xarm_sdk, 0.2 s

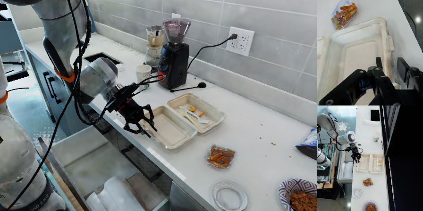R 421 -49 34, 18 -82 -55, -87 14 -48, 31. Camera 32 -481 576, 57 58 -58, 71 -70 0
arm.set_servo_cartesian([421.0, -49.1, 34.3, -138.9, -43.1, -129.8])
arm.set_gripper_position(293)

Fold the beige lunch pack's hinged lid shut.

arm.set_servo_cartesian([420.8, -49.4, 32.2, -139.6, -42.3, -128.9])
arm.set_gripper_position(5)
